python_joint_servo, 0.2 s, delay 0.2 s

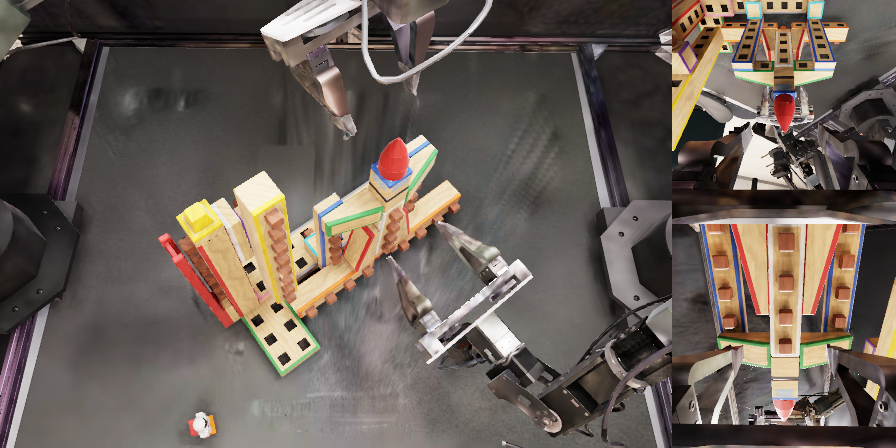R joints 40 24 39 -90 92 -27, -24 -92 160, 79 62 2, -62 79 0, 68. L joints 17 24 -43 -27 95 59, 48 -35 329, -39 -30 -87, 61 -79 0, 67. Camera -254 2 729, 41 0 -91, 1 -100 0
right.servo_j([0.698, 0.424, 0.687, -1.566, 1.604, -0.471])
right.gripper.move(0.068)
left.servo_j([0.294, 0.417, -0.757, -0.464, 1.663, 1.028])
left.gripper.move(0.067)

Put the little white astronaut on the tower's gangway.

left.servo_j([0.295, 0.408, -0.752, -0.464, 1.662, 1.030])
